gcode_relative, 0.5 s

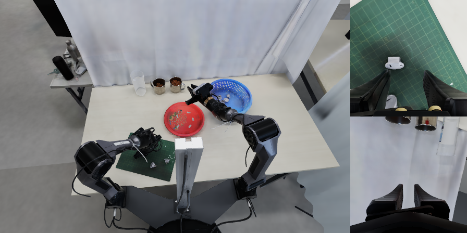R 470 -87 242, 84 51 -19, -53 84 -10, 18. L 213 158 66, 19 14 -97, 64 -77 1, 49. Camera -161 35 972, 53 -3 -85, -6 -100 0

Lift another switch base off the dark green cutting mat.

T1 G91 G1 X-1.6 Y9.8 Z4.0 A4.1 B-0.8 C1.7 S18.9
T2 G91 G1 X-7.5 Y7.6 Z-2.6 A0.1 B0.1 C3.7 S50.1
